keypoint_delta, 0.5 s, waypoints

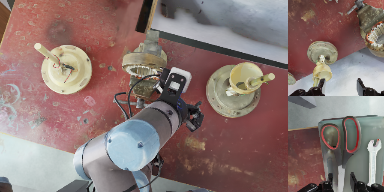R 7 962 -38, 11 95 28, -94 1 35, 35. L 116 674 111, 46 79 42, -65 -3 76, 61. Camera 1058, 0 99 16, 100 0 0

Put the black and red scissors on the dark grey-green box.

R562431507503499500495499504 L322520459443511500482507532
